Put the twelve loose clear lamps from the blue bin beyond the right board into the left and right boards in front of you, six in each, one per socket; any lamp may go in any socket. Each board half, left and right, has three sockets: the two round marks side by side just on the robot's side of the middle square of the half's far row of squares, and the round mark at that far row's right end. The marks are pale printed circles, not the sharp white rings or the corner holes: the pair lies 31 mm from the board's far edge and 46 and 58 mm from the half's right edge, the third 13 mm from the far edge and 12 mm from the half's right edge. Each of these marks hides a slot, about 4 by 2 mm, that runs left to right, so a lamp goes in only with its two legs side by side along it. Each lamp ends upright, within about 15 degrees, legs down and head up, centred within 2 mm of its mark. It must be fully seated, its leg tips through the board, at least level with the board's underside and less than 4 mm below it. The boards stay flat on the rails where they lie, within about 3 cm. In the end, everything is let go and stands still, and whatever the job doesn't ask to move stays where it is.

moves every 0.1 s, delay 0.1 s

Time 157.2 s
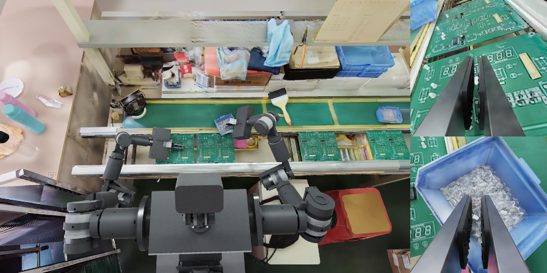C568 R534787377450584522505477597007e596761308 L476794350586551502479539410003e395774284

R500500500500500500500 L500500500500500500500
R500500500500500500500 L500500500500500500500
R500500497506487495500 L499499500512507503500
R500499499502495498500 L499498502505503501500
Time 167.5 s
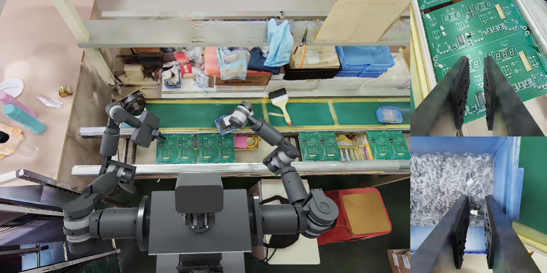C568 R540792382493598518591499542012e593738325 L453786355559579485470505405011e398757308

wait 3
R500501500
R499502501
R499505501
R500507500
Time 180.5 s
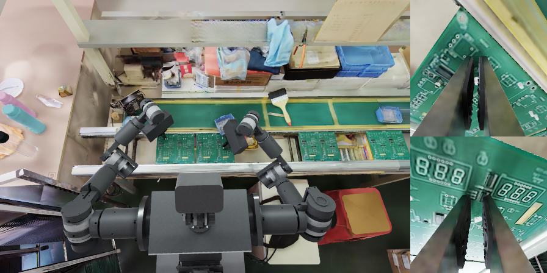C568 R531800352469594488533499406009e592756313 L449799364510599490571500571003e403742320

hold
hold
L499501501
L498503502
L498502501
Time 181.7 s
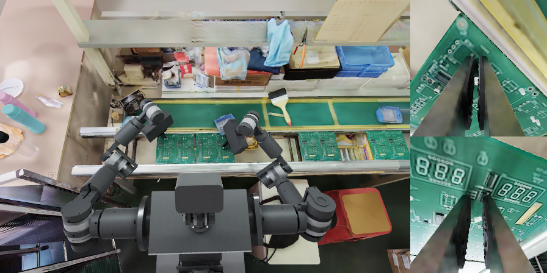C568 R531800352469594488533499406009e592756313 L449800364510599491571500571003e403742320

hold
hold
hold
L500500500500500500514
L500500500500500500508
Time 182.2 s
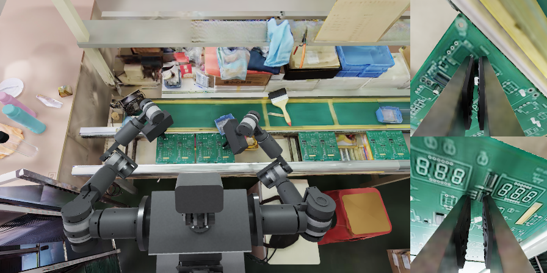C568 R531800352469594488533499406009e592756313 L449800364510599490571500571011e403742320

hold
hold
hold
hold
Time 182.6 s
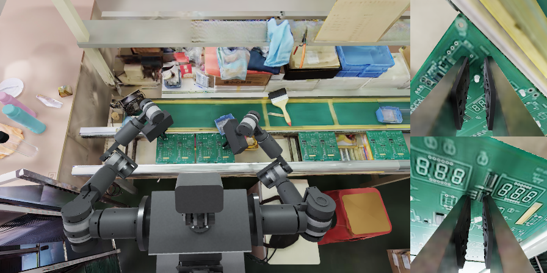C568 R531800352469594488533499406009e592756313 L449800364510599491571500571011e403742320

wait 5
R500500500500500500514
hold
R500500500500500500494
R500500500500500500489
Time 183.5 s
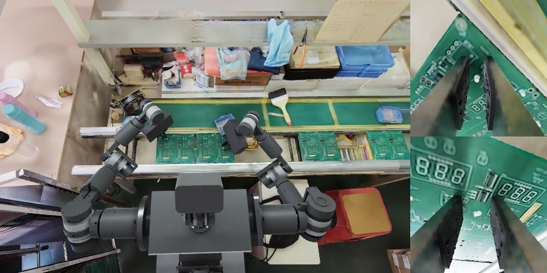C568 R531800352469594488533499406015e592756313 L449800364510599491571500571011e403742320

hold
hold
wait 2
R500499500501499500500 L501499500
R500498500 L501497500
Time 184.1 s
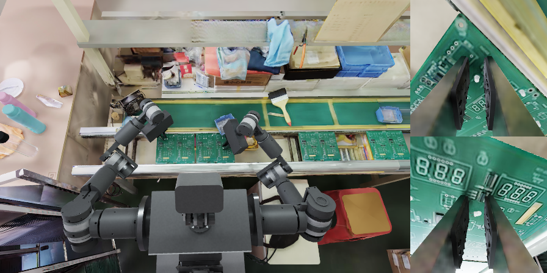C568 R531799352469594489533499406012e592756312 L449800364510599491571500571011e403742320

R500496500506494501500 L501494501
R500494500511490502500 L502493501
R500496500521482503500 L502490500500508498500
R500498500529475503500 L502489499500516495500
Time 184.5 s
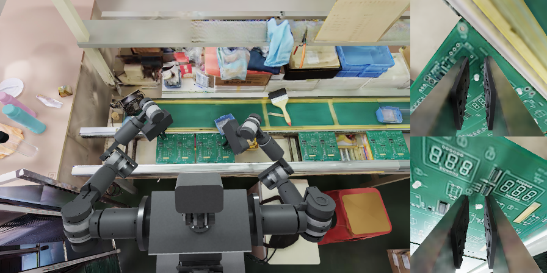C568 R531797352466594501548518414012e597759309 L449797365510599490574499567011e402741321

R501500499531473500500 L504489497502530490500
R500499499533473499500 L505491495504543486500e480495502
R500499499534474496500 L506492494507547484500e479497501
R501499499535475493500 L506491494508548483500
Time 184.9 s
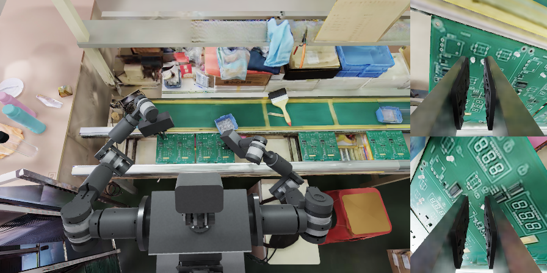C568 R530796352460586531576550458012e609765298 L451793363522597487597480514011e397739321

R500499499535476491500 L506491494510548482500
R501499498535477489500 L506492494512547481500
R501499498536478486500 L506492494514547481500
R500499498536480484500e522504462 L506492494515546480500
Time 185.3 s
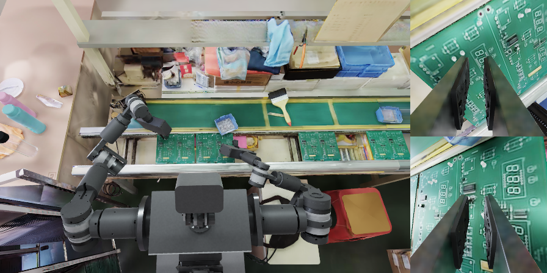C568 R530795352456568558588545515012e622768285 L454790360537591483571461442011e390739320

R500499498535483483500e515505463 L506491494518544480540
R500499498534486482500 L506491494519543479540
R500501498526490485500 L506492494521542479540
R500503498518493489500 L506492494522541479536
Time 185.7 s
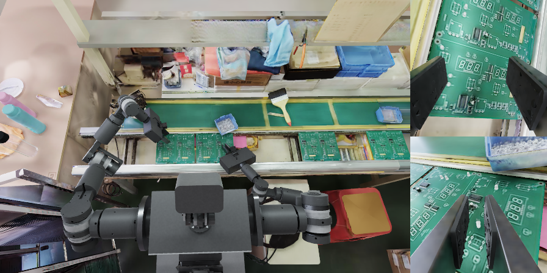C568 R529794351454546576587508548012e629768274 L457786358551583479505473404066e386741318

R500504500509497495500 L505497495518531483520e499509495
R500505499503499498500e498503491 L503501497513520488500e501509495
R500503500e497503492 L502503498507511494500
L501504499502504498500
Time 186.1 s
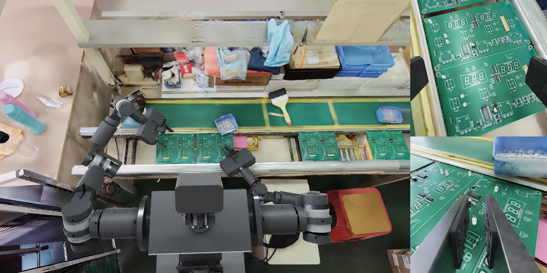C568 R530796351453541578586500551012e630769270 L458786357558578478469496405086e385743316

L500502500
hold
hold
hold
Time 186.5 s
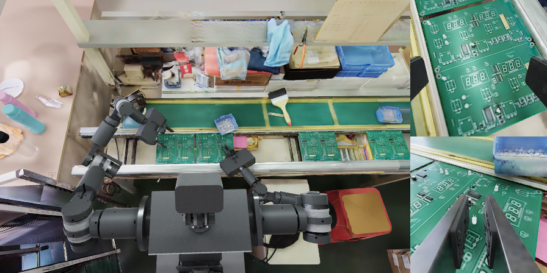C568 R530796351453541578586500551012e630769270 L458786357558578477468497405086e385744316

R498501500
R497502500
R498505500
R499507500
R500504500
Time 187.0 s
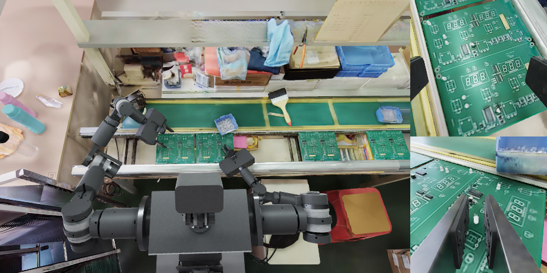C568 R529798352454541578586500551012e629769270 L458786357558578477468497405086e385744316

hold
hold
hold
R500500500500500501495
R500500500500500501495
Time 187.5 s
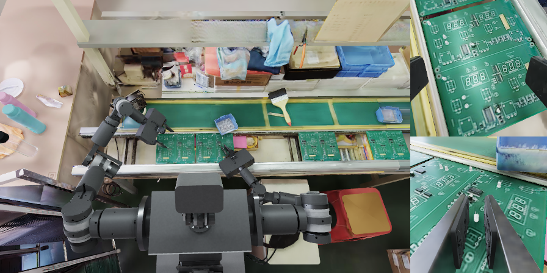C568 R529798351453541578586500551007e629769269 L458786357558578477468497405086e385744316

R500500500500500500495
R500501500499500500495
hold
hold
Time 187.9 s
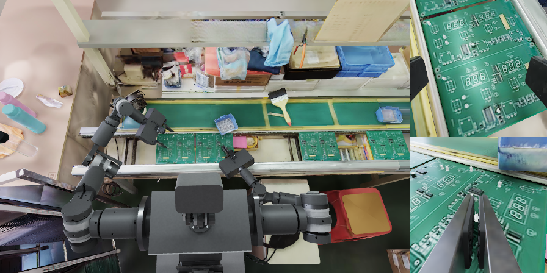C568 R529798351453541578586501551003e629769269 L458786357558578477468497405086e385744316

hold
R500498500500501500508
R500497500499501501500
R500493500492505507500
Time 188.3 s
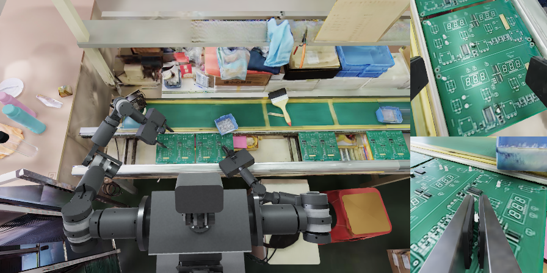C568 R529798351454542578586502550003e628770270 L458786357558578477468497405086e385744316

R501489501485508512500
R502492504476515520500
R503497507468522526500
R501500507466526527500e455516506
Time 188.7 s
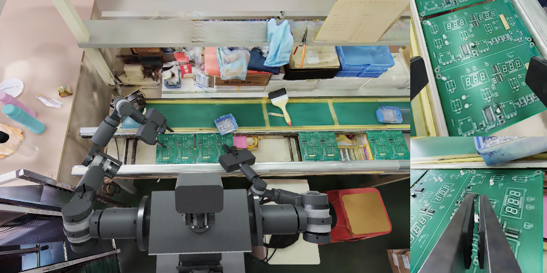C568 R530796353458556571589539523003e620773272 L458786357558578477468497405086e385744316

R501500507466528525500e447516507
R501500506467532524500
R501499506468534522500
R500500506470535520500
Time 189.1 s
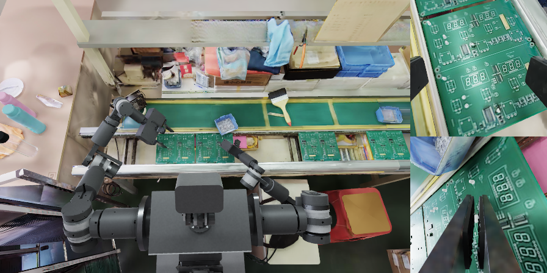C568 R532796356466576556566562457003e599776277 L458786357558578477468497405086e385744316

R500500507470537518500
R501500507471539515500
R501498507473540513500e469480536
R501499507475541510500e478477538
